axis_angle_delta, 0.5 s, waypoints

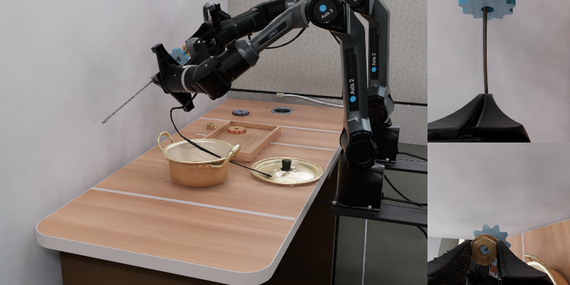R 443 -6 269, 58 76 -30, 4 -39 -92, 28. L 467 129 217, 84 -52 -15, -34 -29 -90, 3. Camera -157 1268 484, 37 -87 -31, -92 -39 0

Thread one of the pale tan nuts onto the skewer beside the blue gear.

right position: 0.3 0.9 -0.6; rotation: 0.02 0.70 -0.72 0.4; gripper: 0.0
left position: 0.0 0.0 0.0; rotation: 0.14 0.15 -0.98 0.1; gripper: 0.0
